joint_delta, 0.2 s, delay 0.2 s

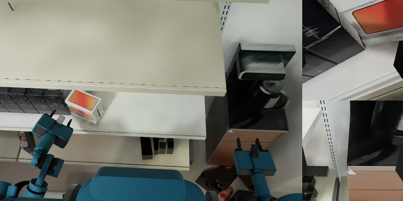R joints 68 -89 75 115 -31 -29 -152, 379 -418 130, 93 1 -36, 1 -100 1, 72. L joints 88 88 -66 -119 20 71 10, 448 398 136, 80 4 -59, -31 -83 -47, 72. Camera -48 -29 1257, 47 3 -88, 5 -100 0

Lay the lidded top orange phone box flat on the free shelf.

L634400523587629136573500
